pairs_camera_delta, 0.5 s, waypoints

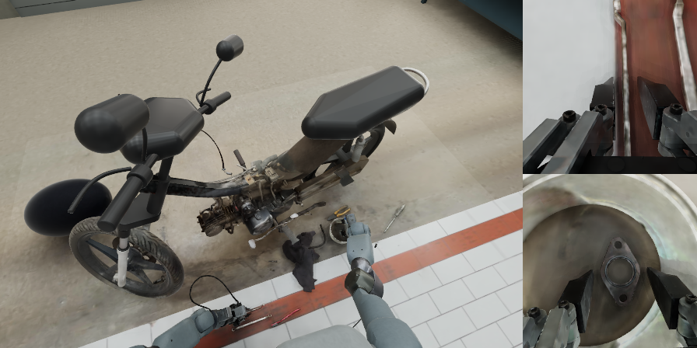R 492 337 1527, 10 21 97, 97 -22 -5, 48. L -60 671 1273, 61 25 75, 32 79 -52, 20. Camera 1493, 0 -55 -83

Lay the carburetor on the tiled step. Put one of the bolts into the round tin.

R: position x=-5 y=-17 z=-54 grip=+1 | L: position x=-30 y=-22 z=-40 rotation rx=+0.0 ry=-1.5 rz=+2.0 grip=+1
